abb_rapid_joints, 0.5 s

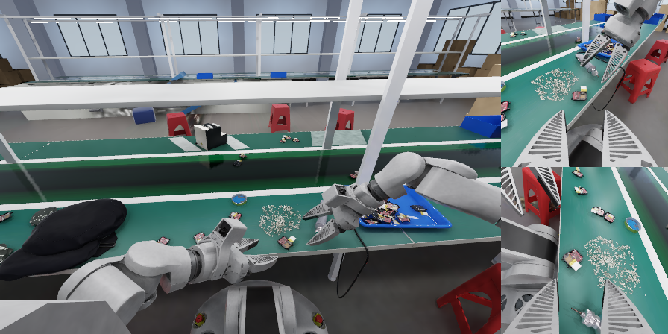R joints -69 -67 -25 -115 9 -21 62, 228 -163 61, 22 54 -81, 97 0 25, 79. L joints 109 28 11 -151 -7 60 -26, 133 -8 79, 54 -62 -57, -75 -66 2, 67. Base. Camera -240 23 583, 86 1 -51, 0 -100 -1
T_ROB_R: MoveAbsJ [-69.1,-66.7,-24.8,-114.5,9.4,-20.7,61.9], vmax, fine, tool0;
T_ROB_R: g_MoveTo 79.3;
T_ROB_L: MoveAbsJ [109.4,27.8,11.3,-151.0,-6.6,60.5,-26.4], vmax, fine, tool0;
T_ROB_L: g_MoveTo 67.4;
Set_base [0.0,0.0,0.0];

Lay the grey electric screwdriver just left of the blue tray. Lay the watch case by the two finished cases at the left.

T_ROB_R: MoveAbsJ [-37.5,-62.9,-52.6,-98.0,-2.3,6.0,77.8], vmax, fine, tool0;
T_ROB_R: g_MoveTo 79.2;
T_ROB_L: MoveAbsJ [99.2,24.9,19.8,-143.7,-5.2,62.4,-24.0], vmax, fine, tool0;
T_ROB_L: g_MoveTo 67.8;
Set_base [-0.3,-0.2,0.0];
